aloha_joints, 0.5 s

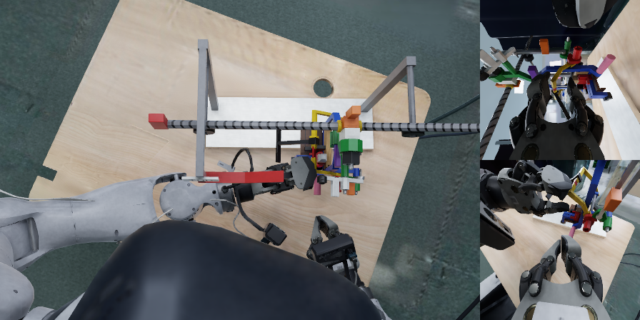R joints -29 -24 -38 -119 -30 34 -35, 275 -121 171, 72 62 -32, 65 -76 1, 0. L joints 72 -63 -28 -91 159 20 -1, 350 -68 202, 56 -83 -1, 0 1 -100, 30. Camera 193 9 1092, 15 6 -99, 37 -93 0
[1.261, -1.092, -0.489, -1.584, 2.776, 0.347, -0.017, 0.25, -0.508, -0.421, -0.668, -2.085, -0.520, 0.597, -0.619, 0.00]

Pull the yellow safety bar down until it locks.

[1.243, -1.092, -0.430, -1.460, 2.759, 0.467, -0.019, 0.25, -0.508, -0.421, -0.668, -2.085, -0.520, 0.597, -0.619, 0.00]
